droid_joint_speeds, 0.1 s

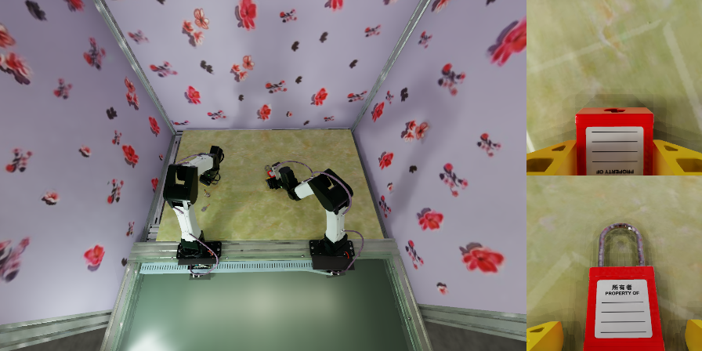R joints 35 114 44 34 2 2, 386 -57 15, 69 41 -59, 51 -86 0, 68. L joints -10 114 71 -43 -25 -77, 373 313 24, 14 40 -91, 93 -36 -1, 38. Camera -153 10 973, 49 0 -87, -2 -100 0

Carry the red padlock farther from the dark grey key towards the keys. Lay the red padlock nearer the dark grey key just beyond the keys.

[0.01, 0.00, 0.00, -0.01, 0.02, -0.01, 0.30, 0.01, 0.05, -0.05, 0.11, 0.03, 0.02, 0.69]
